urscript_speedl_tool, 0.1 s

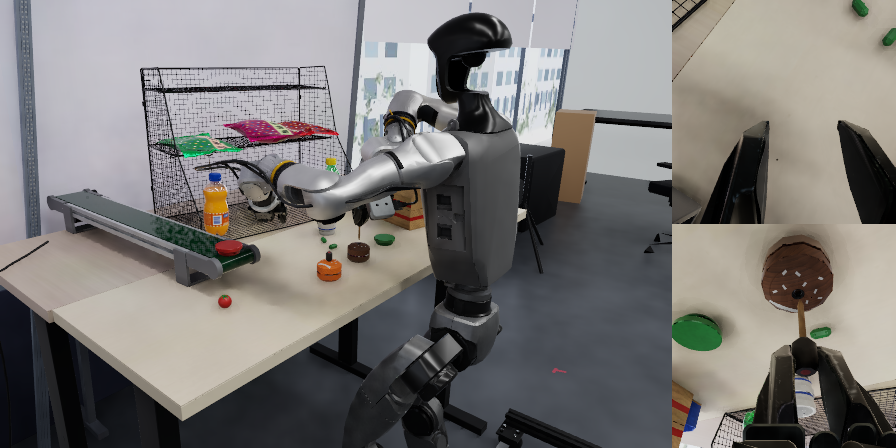R 56 348 1071, -15 91 38, -93 -1 -36, 12. L -128 339 1037, 11 71 70, 99 1 -16, 35. Camera 443, 0 32 95, 100 -1 0

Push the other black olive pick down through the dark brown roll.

speedl(in_tool([0.019, -0.005, 0.039, 0.00, 0.00, 0.00]), a=5) # right
rq_move(255) # right
speedl(in_tool([0.000, 0.000, 0.000, 0.00, 0.00, 0.00]), a=5) # left
rq_move(144) # left
